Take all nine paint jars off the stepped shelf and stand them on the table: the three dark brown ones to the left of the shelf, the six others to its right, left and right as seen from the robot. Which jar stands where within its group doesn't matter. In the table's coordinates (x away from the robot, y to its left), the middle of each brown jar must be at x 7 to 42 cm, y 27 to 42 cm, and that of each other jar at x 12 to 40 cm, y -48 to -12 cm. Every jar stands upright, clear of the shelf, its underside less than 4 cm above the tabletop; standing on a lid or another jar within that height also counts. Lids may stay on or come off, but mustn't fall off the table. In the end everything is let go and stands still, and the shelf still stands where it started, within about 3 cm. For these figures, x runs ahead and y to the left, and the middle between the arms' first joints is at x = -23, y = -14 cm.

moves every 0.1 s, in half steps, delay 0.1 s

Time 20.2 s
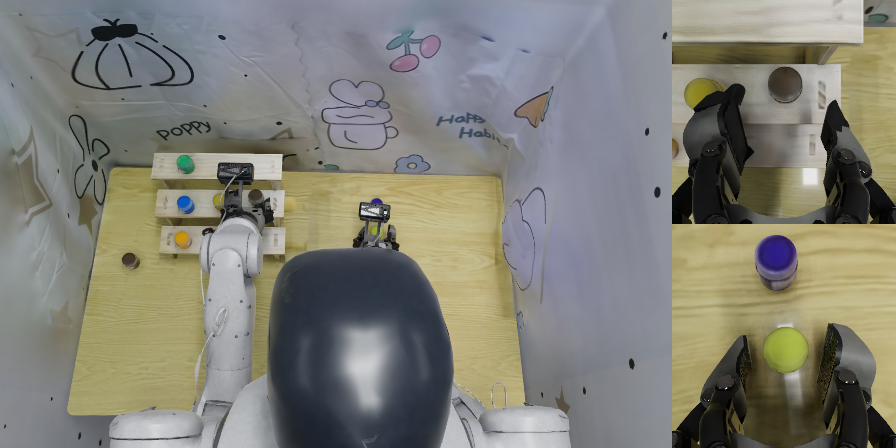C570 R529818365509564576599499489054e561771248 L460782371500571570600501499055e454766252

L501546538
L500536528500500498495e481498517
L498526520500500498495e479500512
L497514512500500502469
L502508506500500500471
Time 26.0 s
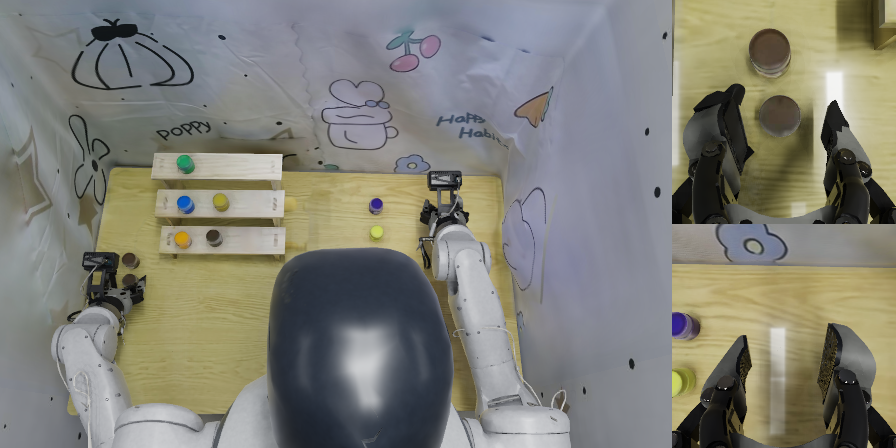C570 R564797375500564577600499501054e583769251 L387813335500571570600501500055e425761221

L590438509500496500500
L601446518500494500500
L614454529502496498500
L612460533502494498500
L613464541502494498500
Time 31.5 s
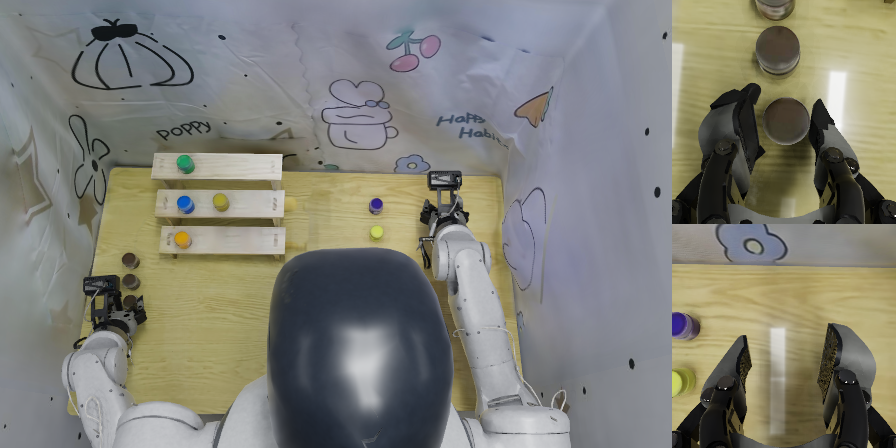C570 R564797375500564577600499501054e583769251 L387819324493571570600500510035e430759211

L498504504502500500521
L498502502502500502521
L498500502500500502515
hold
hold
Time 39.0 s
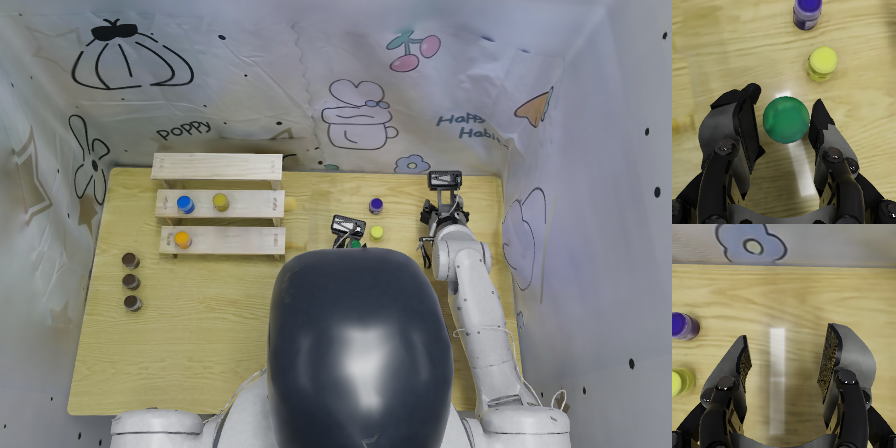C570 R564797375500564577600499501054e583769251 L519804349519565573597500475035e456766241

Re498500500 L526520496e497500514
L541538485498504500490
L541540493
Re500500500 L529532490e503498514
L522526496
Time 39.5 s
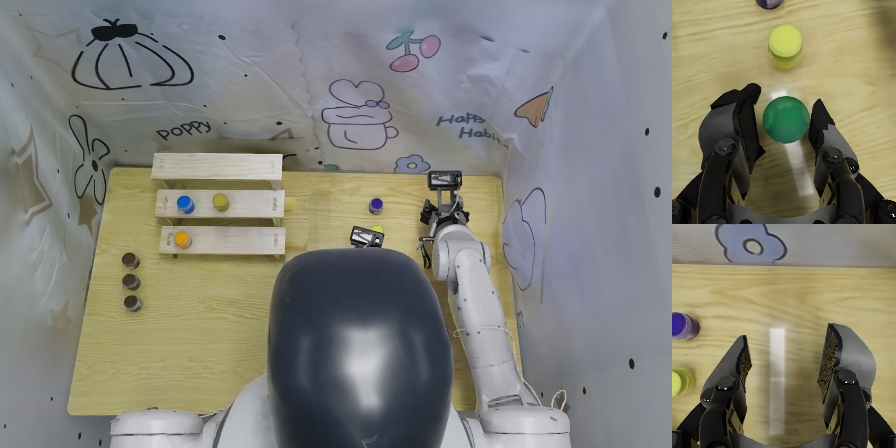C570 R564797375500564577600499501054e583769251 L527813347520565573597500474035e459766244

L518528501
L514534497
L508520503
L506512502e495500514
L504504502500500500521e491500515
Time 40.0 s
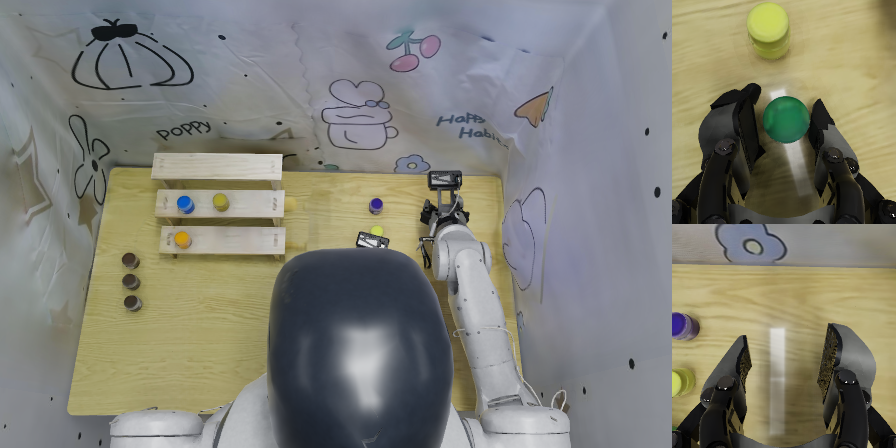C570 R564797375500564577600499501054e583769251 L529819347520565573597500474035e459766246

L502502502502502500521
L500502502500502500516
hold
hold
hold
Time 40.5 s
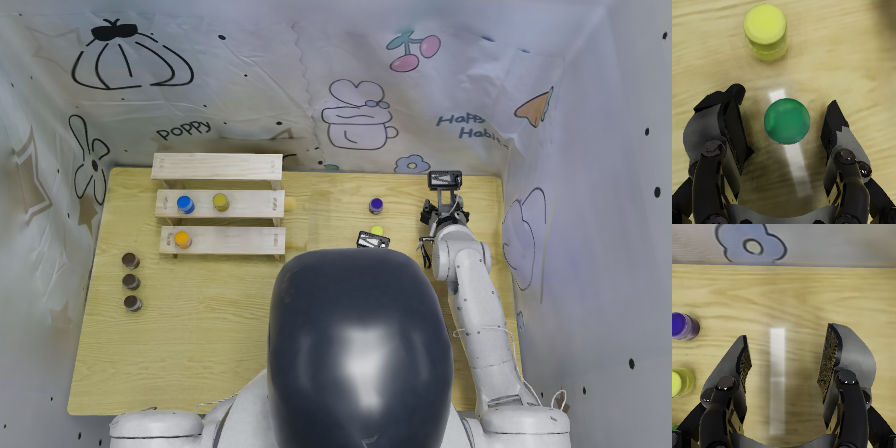C570 R564797375500564577600499501054e583769251 L530819348520565574596500473055e458766247

hold
L493482489
L487464481
L463446481
L441438481502498500500
L416440491502494500500
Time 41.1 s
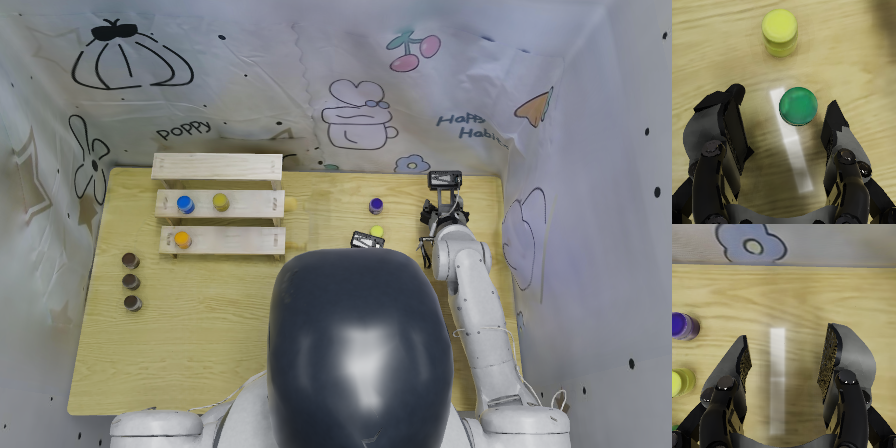C570 R564797375500564577600499501054e583769251 L524811345520565573596500473055e452767245

L404446500500494498500
L393454512498492500500
L390460515498492500500
L390462519498492500500
L388468521498490502500
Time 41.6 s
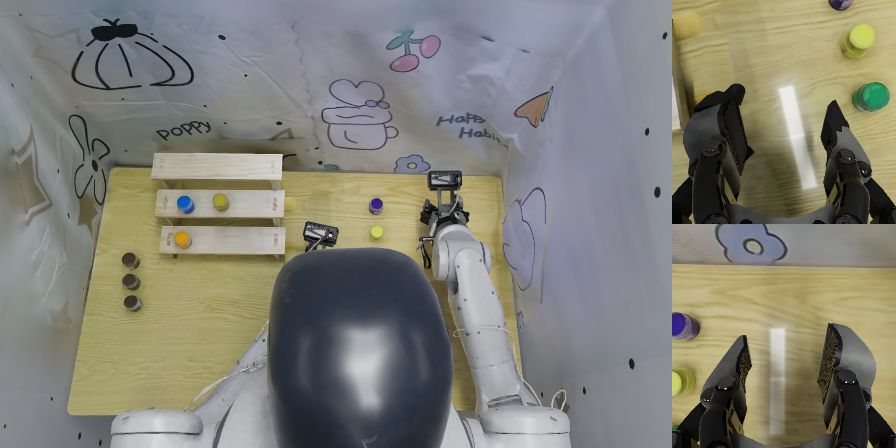C570 R564797375500564577600499501054e583769251 L499799346516566573598500478055e437767240

L388468523498488502500
L388470523498488500500e463492489
L388470525498490500500e467492489
L388474523498488500500
L386472525498488502500
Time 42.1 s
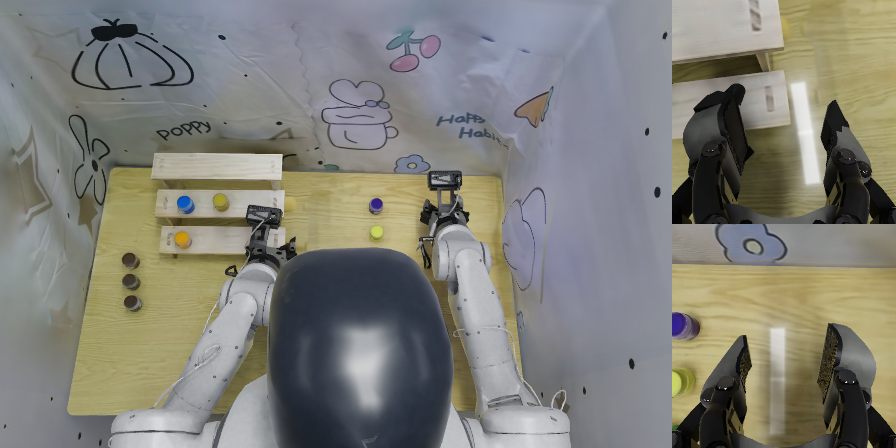C570 R564797375500564577600499501055e583769251 L468790353509568572599499488055e424764239

L388474525498490502500
L385470529500490502500
L385468529498490502500
L386468527498490502500
L386468527500492502500
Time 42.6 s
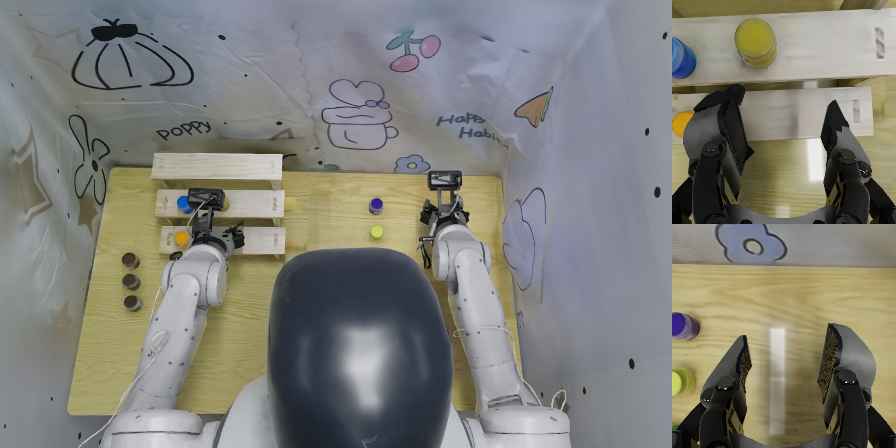C570 R564797375500564577600499501055e583769251 L443785358504571571600500495055e416761241

L402474522500494500500
L416478519500494500500e485492513
L441486515e491496509
L459490511
L480494504
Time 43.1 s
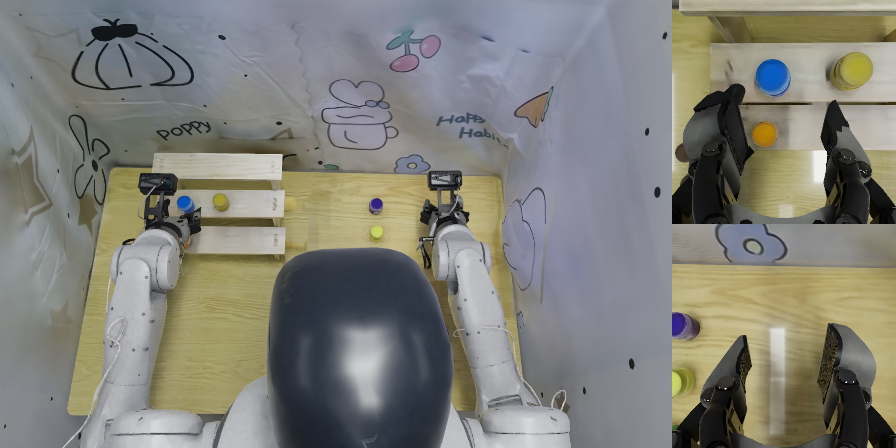C570 R564797375500564577600499501055e583769251 L422779363501571570600500498055e410758244

L492498501
hold
hold
L499520518
L497538534
L501548538
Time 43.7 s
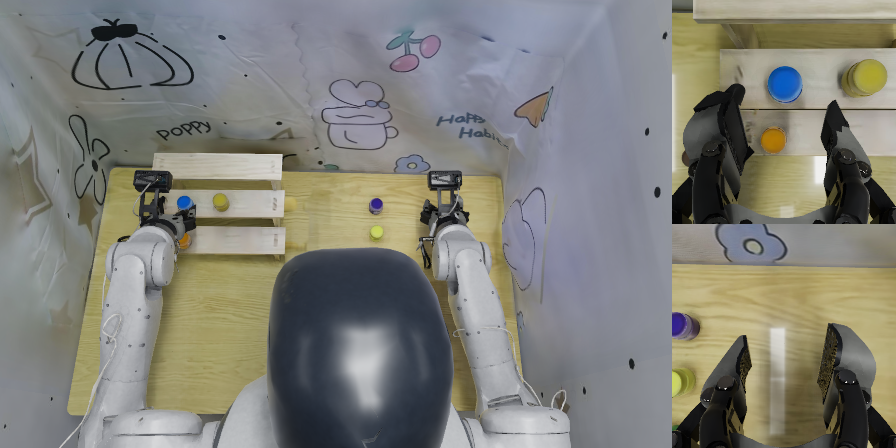C570 R564797375500564577600499501055e583769251 L420782367501571571600500499055e410758246

L503546538
L504536528500500500495
L502524520500500500495
L503512512500500500469
L501506508500500500471
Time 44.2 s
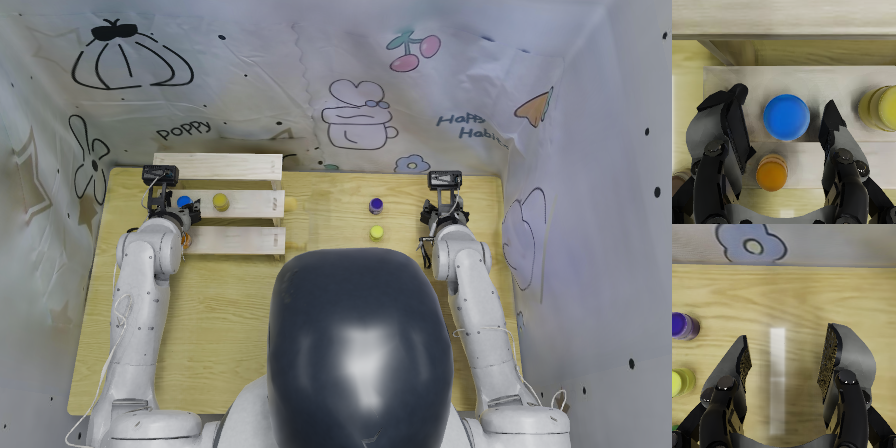C570 R564797375500564577600499501055e583769251 L420790373501571570600500499045e412758250

L502502504500500500482
L502502502500500500488
L502492496500500500488
L503482492500500500488
L502468478
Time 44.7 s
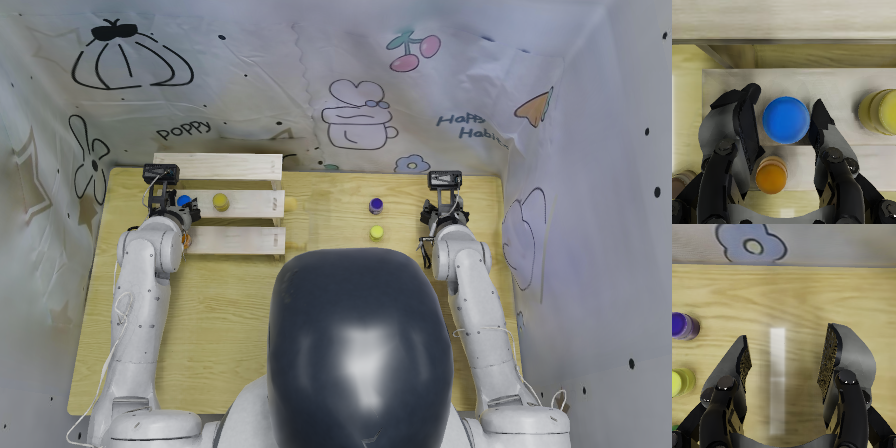C570 R564797375500564577600499501055e583769251 L421789373501571570600500498035e412758250

L499462462
L497458458
L499458460
L500474476
L499492492
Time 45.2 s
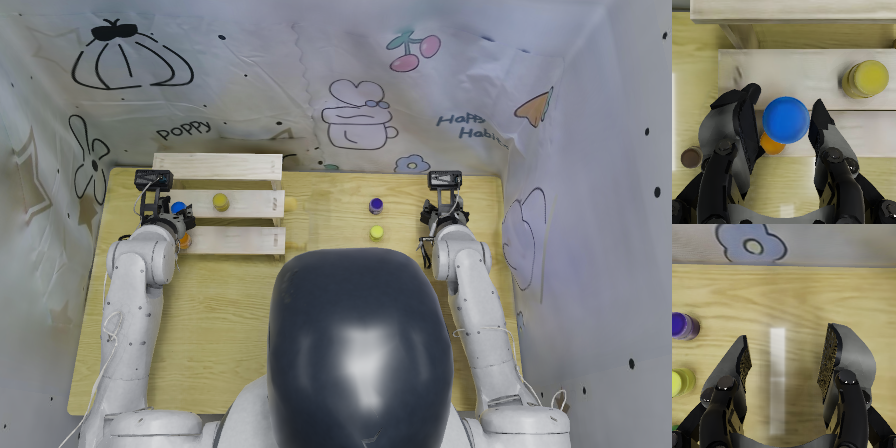C570 R564797375500564577600499501055e583769251 L421780365501571570600500498035e410758245

hold
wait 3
L520500498
L540496497
L572494498
L590490501
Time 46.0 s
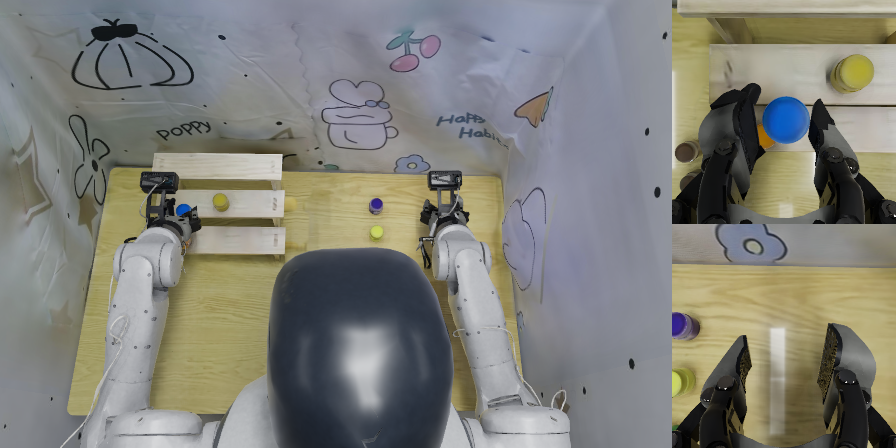C570 R564797375500564577600499501055e583769251 L425780364500571570600501499035e412758245

L610492503
L616494505
L618500509
L617502513
L615510517
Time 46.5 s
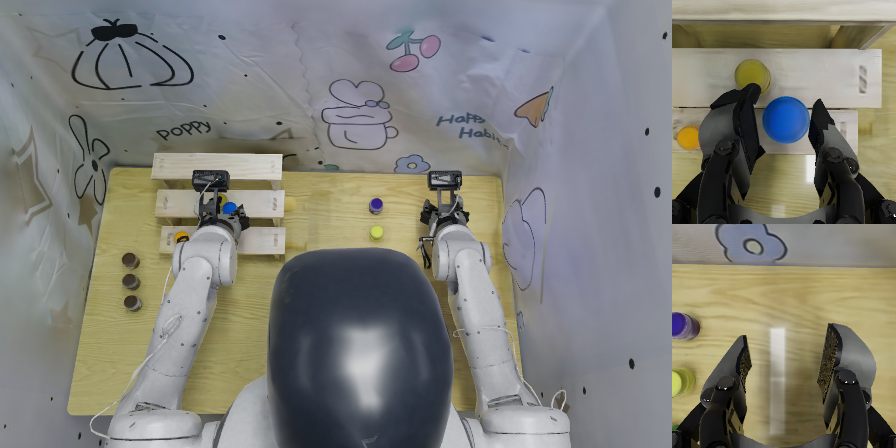C570 R564797375500564577600499501055e583769251 L454780365500571570600501500035e423762253

L615514519
L611522521
L610526525
L606532528
L604536528
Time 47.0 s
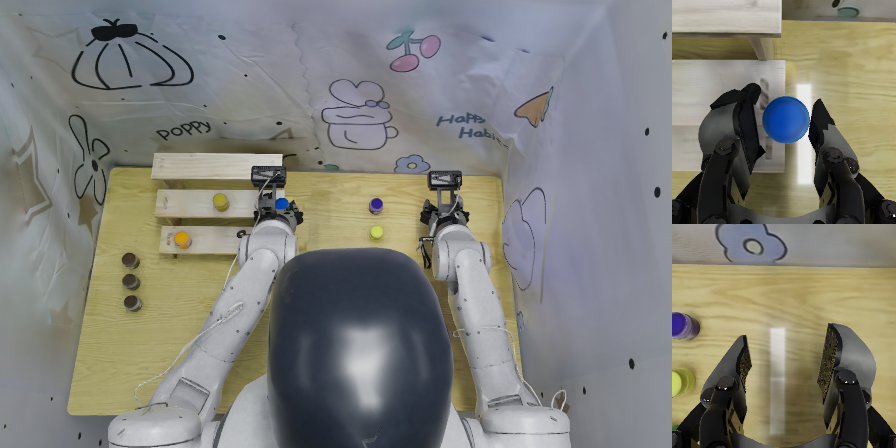C570 R564797375500564577600499501055e583769251 L478786370500571570600501499035e437764261

L598544530
L594550531
L586562533
L580568532
L562570527
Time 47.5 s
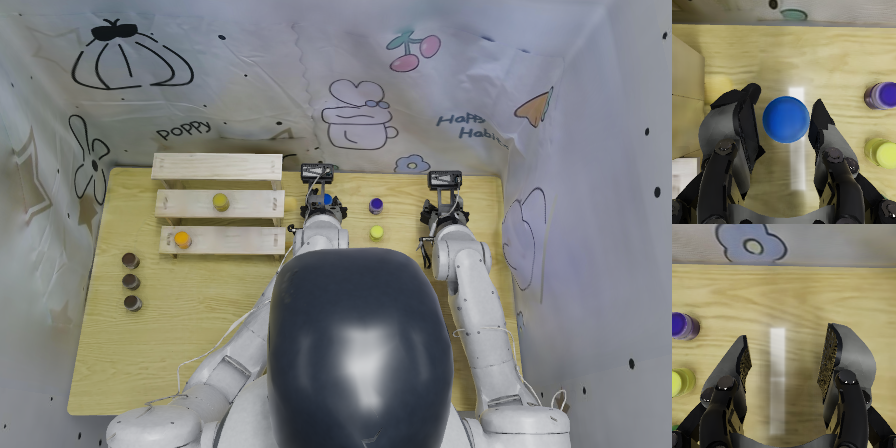C570 R564797375500564577600499501055e583769251 L503802379500571571600501499035e455761269

L548568524
L531560518
L521552512
L511538509
L508528507e502488520
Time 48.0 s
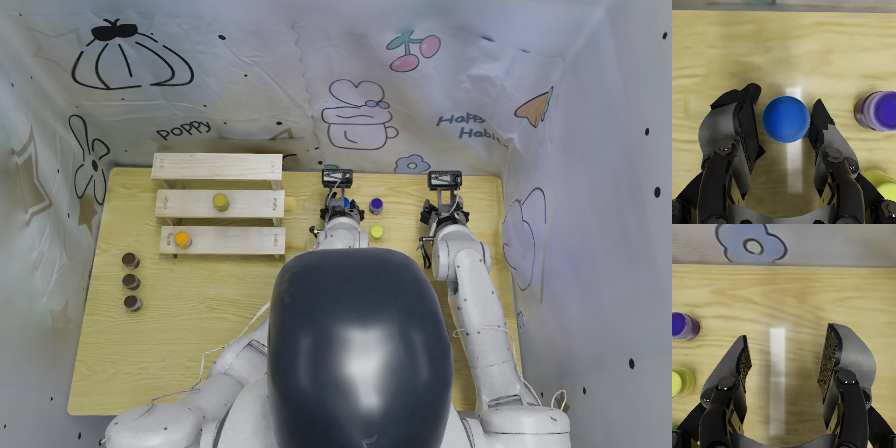C570 R564797375500564577600499501055e583769251 L510816382500571570600501499035e464757273

L508516507e496490520
L501508508
L500502506502500500521
L502500502502500500521
L504500500500500500516
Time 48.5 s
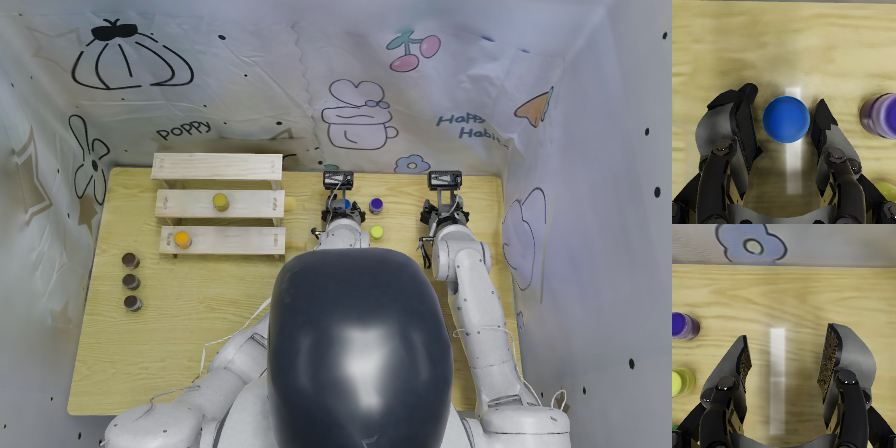C570 R564797375500564577600499501055e583769251 L510819383501571571600500499051e464755276

L504498500e495498508
L504496502
L500496504
L500496502
hold
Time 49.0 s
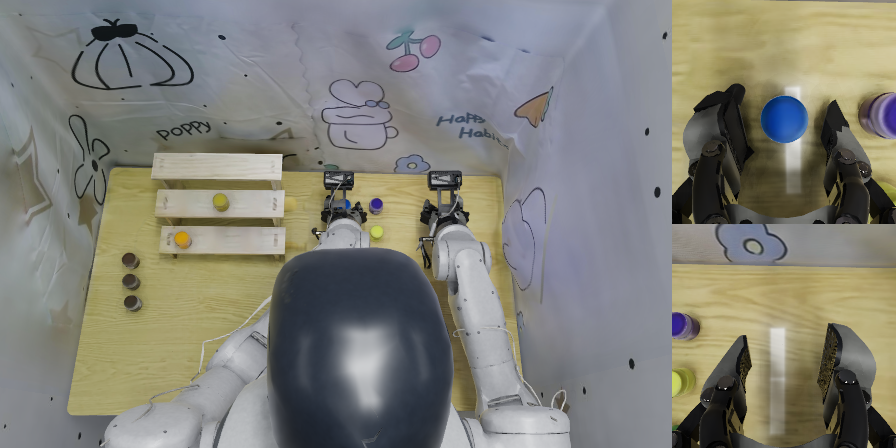C570 R564797375500564577600499501055e583769251 L511819383501571570600500499055e462756275

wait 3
L499482492
L497466482
L486444469
L477430460
L459422461
L447420462
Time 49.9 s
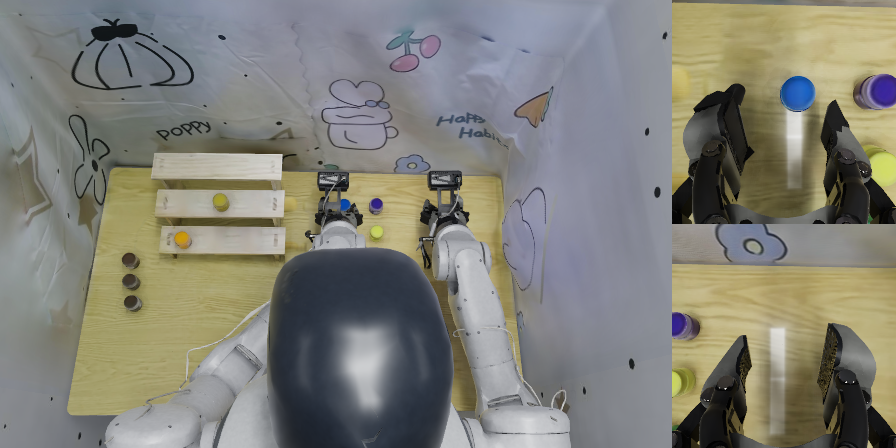C570 R564797375500564577600499501055e583769251 L506807376500572570600500499055e455760271

L430426466
L424432470e445514466
L414440475e449512462
L407446479
L401454484
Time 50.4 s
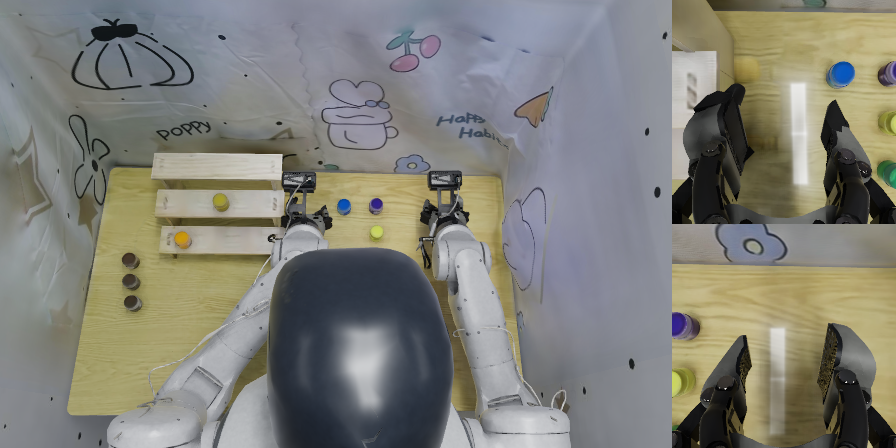C570 R564797375500564577600499501055e583769251 L485788368501571570600500499055e437763263

L401458486
L395468488
L392472492
L390482493
L388486497
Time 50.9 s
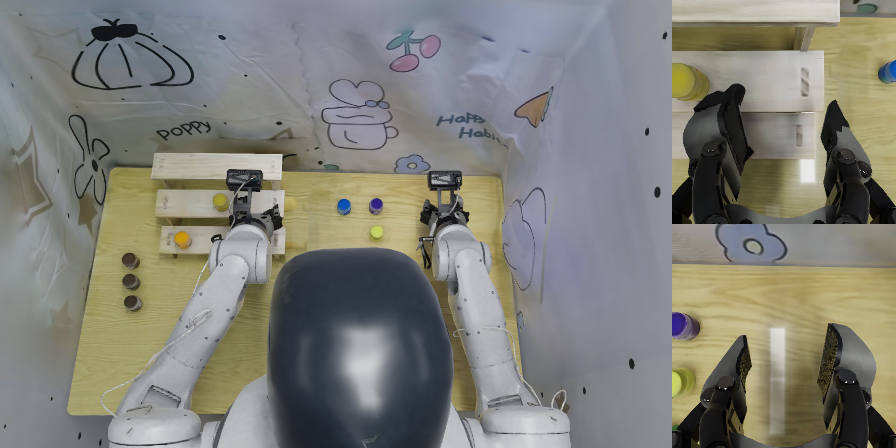C570 R564797375500564577600499501055e583769251 L462781365501571570600500498055e422761257

L402492498
L418494500
L444498500
L458498501
L480500498
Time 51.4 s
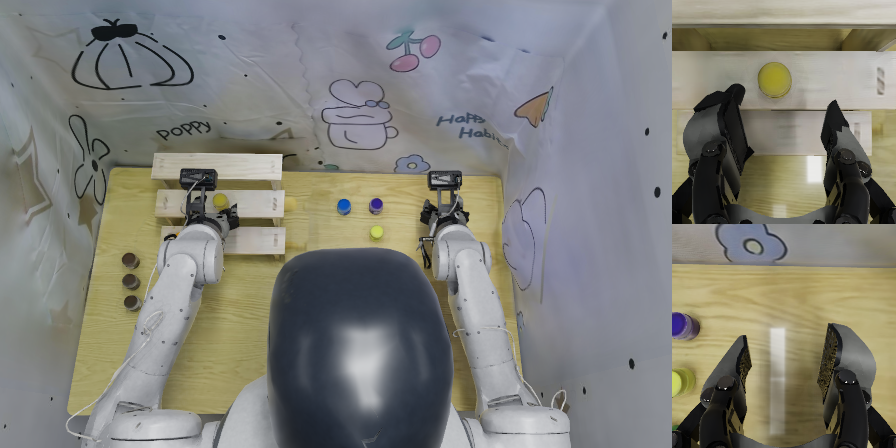C570 R564797375500564577600499501055e583769251 L442779365501571570600500499055e412758251

L492500499
hold
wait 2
L501520518
L499540536
L501548540
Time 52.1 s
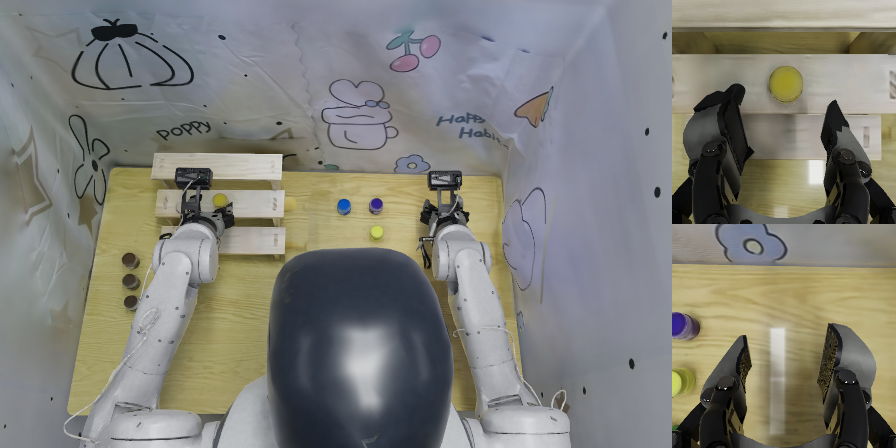C570 R564797375500564577600499501055e583769251 L440783368500571571600501499055e412758251

L503546538
L504534530500500500495
L502526520500500500495
L503512514500500500469
L502506506500500500471
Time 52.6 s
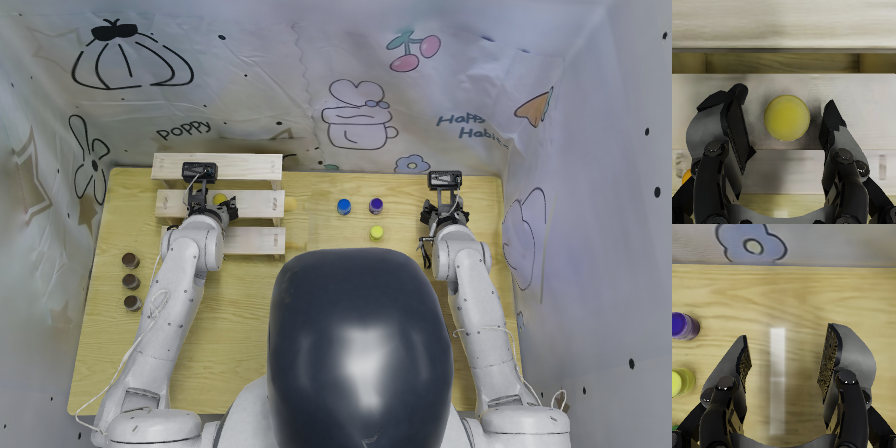C570 R564797375500564577600499501055e583769251 L440791375500571570600500499040e415759255

L502500504500500500482
L502502502500500500488
L502492498500500500488
L502482494500500500488
L500468478
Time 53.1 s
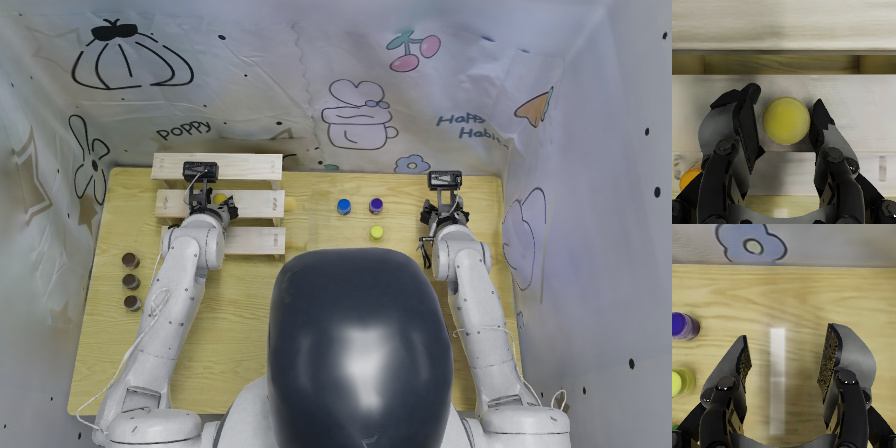C570 R564797375500564577600499501055e583769251 L441789374501571570600500499035e415759255

L497460464
L497458460
L499456462
L498474478
L498492494
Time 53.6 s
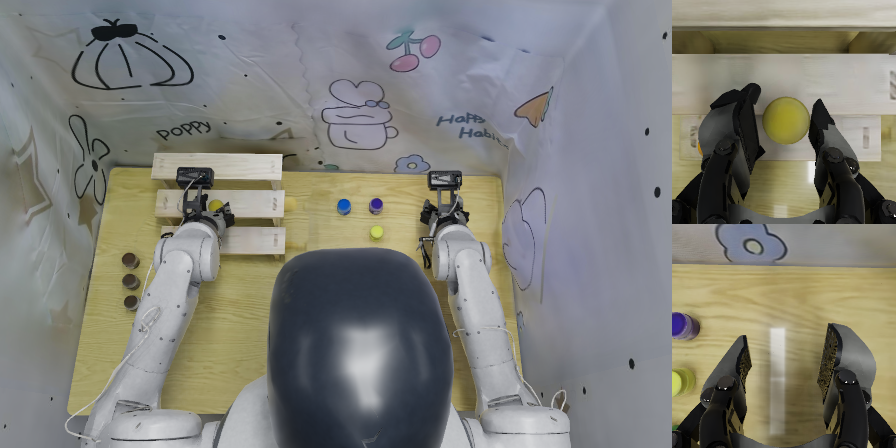C570 R564797375500564577600499501055e583769251 L441779366501571571600500499035e412758251

hold
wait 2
L517502493
L537504489
L572508484
L588512481500504498490
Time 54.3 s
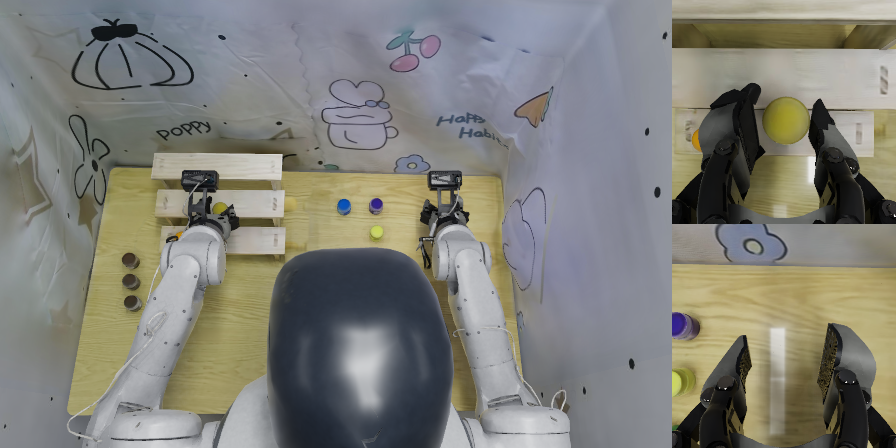C570 R564797375500564577600499501055e583769251 L446781364499571570600501500035e414759251

L604514482500506498490
L608516484500506498490
L613522489500506498490
L611528493500506500490
L611532497500506500490
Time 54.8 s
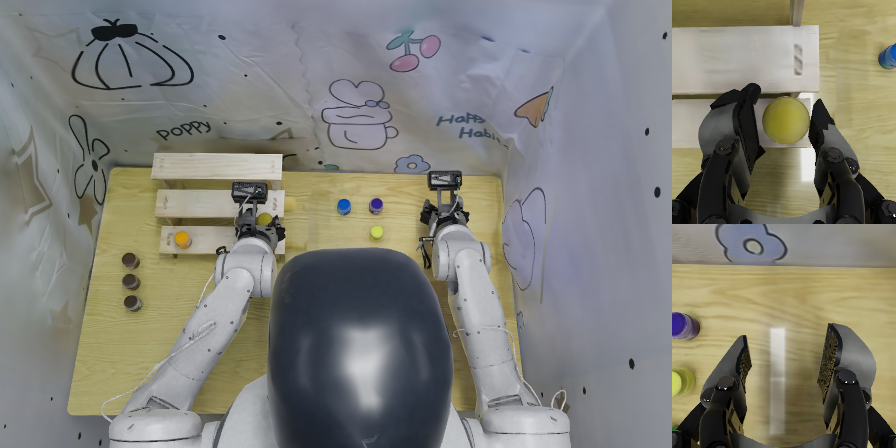C570 R564797375500564577600499501055e583769251 L472787360502571570600501496035e426763254

L608534500502506498490
L604542506500506498490
L600550508500506500490
L593556511
L589564513500504500490
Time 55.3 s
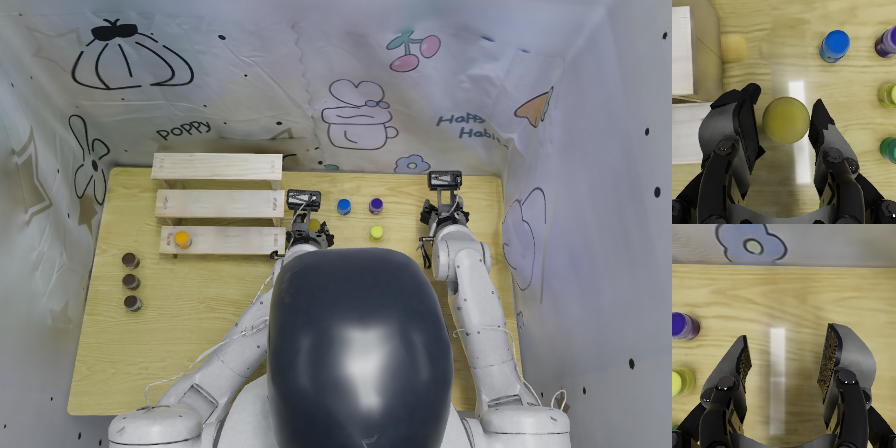C570 R564797375500564577600499501055e583769251 L495797361505571571600500493035e439765257

L571566514
L557564513498504500490e560496505
L539556511e548496502
L525550510
L513542507
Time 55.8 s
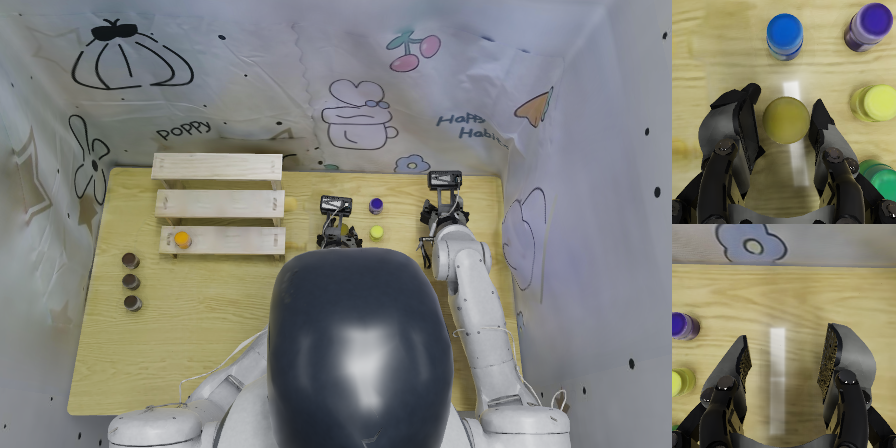C570 R564797375500564577600499501055e583769251 L509813364507571570600501490035e453764259

L509530507
L508516507
L506510504
L506502504502500498521
L506498502502500498521
